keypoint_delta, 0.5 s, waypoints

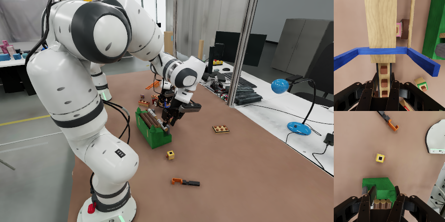R 7 515 693, -37 93 -4, -75 -32 -57, 50. L -11 629 1092, -9 99 8, -85 -4 -52, 32. Camera 716, 0 53 85, 100 0 0

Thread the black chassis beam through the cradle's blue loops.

R500500500497499497504501503 L514491510523500525469498492
